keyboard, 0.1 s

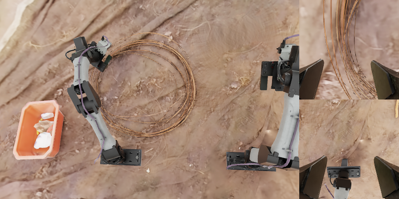R 307 948 298, 3 90 44, 100 0 -7, 87. L -500 1228 574, 21 88 44, 72 16 -67, 87. Camera 1575, -17 95 26, 98 18 0

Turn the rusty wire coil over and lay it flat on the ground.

L> a1 f3 w1
